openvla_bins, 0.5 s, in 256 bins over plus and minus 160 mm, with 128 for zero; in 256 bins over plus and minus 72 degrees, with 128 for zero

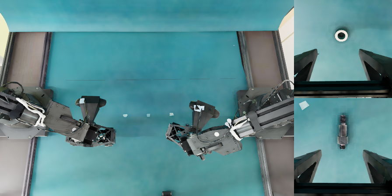R 141 137 725, 6 9 99, 93 37 -9, 65. L -180 143 720, -2 27 96, 100 2 2, 65. Camera 808, 1 -27 -96

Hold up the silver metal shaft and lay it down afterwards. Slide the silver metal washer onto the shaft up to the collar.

130 129 143 128 128 128 158 132 129 144 128 128 127 178
